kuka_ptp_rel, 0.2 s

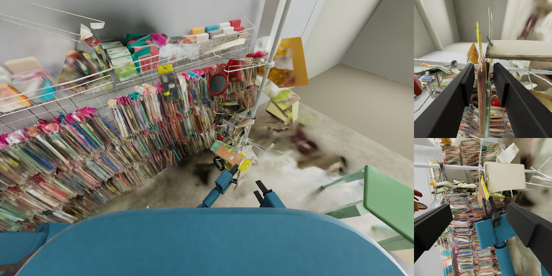R joints 95 -55 0 109 -74 -70 12, 310 -238 624, 93 25 -26, -25 -7 -97, 72. L joints -96 -115 165 -28 -43 -54 121, 455 -166 556, 73 -67 12, 5 -12 -99, 25. Torso joints 58. Base. Camera 63 2 1288, 65 0 -76, -1 -100 0

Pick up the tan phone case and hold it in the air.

R: PTP_REL {A1 -0.02, A2 0.01, A3 0.02, A4 0.09, A5 0.02, A6 -0.01, A7 -0.05}
L: PTP_REL {A1 0.00, A2 0.00, A3 0.00, A4 -0.54, A5 -0.14, A6 0.27, A7 0.06}
L: GRIP(0.0)
SET_torso({t1 -1.2})
